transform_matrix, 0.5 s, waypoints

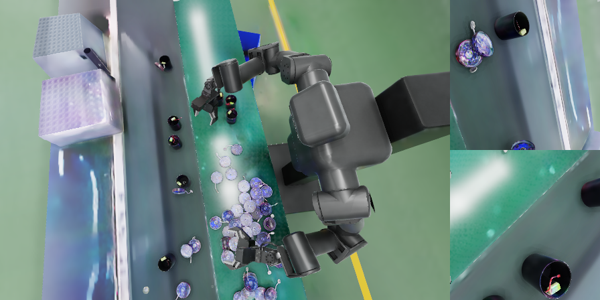R 392 -250 112, 32 39 -86, 77 -63 0, 85. L 358 331 172, 80 -21 -57, -26 -96 -2, 107. Camera 339 204 1071, -3 -28 -96, -99 12 0
right matrix: 0.545 0.775 0.320 0.392 0.670 -0.632 0.389 -0.250 0.504 0.003 -0.864 0.112; gripper: 0.085
left matrix: 0.544 -0.264 0.796 0.358 -0.163 -0.964 -0.208 0.331 0.823 -0.016 -0.568 0.172; gripper: 0.107

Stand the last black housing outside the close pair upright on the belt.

right matrix: 0.498 0.816 0.293 0.247 0.707 -0.577 0.409 -0.305 0.503 0.003 -0.864 0.113
